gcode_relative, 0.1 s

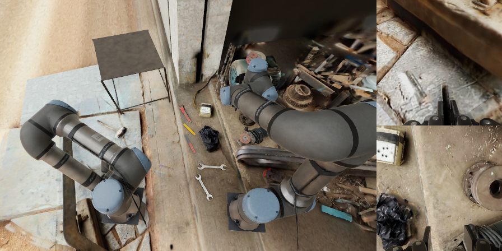R 518 -277 190, 0 0 -100, 12 -99 0, 45. L 45 468 -170, -69 10 -72, 16 99 -1, 13. Camera -121 -10 1073, 50 1 -87, 5 -100 2

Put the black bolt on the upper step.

T1 G91 G1 X0.0 Y0.0 Z0.0 A0.0 B0.0 C0.0 S44.2
T2 G91 G1 X0.7 Y0.0 Z0.9 A0.0 B0.0 C0.0 S0.0
